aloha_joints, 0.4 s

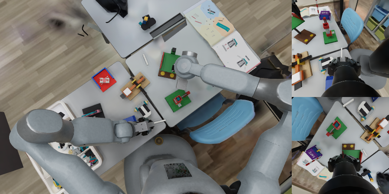R joints 36 58 -81 93 -15 6 -69, 533 -120 139, 24 -8 -97, 31 95 0, 5. L joints 133 55 -54 -126 -75 7 -11, 265 47 50, 8 -49 -87, -99 -16 0, 26. Camera 257 85 1165, 14 -2 -99, -10 -100 0
[2.326, 0.952, -0.949, -2.196, -1.302, 0.117, -0.198, 0.26, 0.632, 1.012, -1.409, 1.627, -0.258, 0.109, -1.210, 0.05]

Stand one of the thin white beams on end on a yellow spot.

[2.323, 0.951, -0.951, -2.196, -1.300, 0.115, -0.199, 0.26, 0.669, 1.015, -1.429, 1.636, -0.233, 0.109, -1.210, 0.00]
